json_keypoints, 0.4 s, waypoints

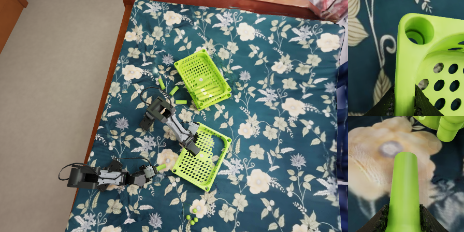R 226 -40 27, 44 66 -61, 83 -55 0, 29. L 298 296 37, 4 64 -77, 99 10 14, 15. Camera 334 4 1265, -16 24 -96, 84 55 0
{"right": {"points": [174.2, -119.5, 100.3, 206.1, -27.0, 26.8, 246.7, -53.8, 26.8]}, "left": {"points": [293.2, 218.7, 129.4, 315.4, 297.4, 39.8, 280.5, 293.8, 35.0]}}

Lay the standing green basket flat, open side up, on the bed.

{"right": {"points": [174.1, -119.5, 100.3, 218.0, -34.8, 26.8, 234.7, -45.8, 26.8]}, "left": {"points": [289.0, 222.4, 122.0, 328.1, 306.9, 38.6, 259.4, 298.9, 27.6]}}
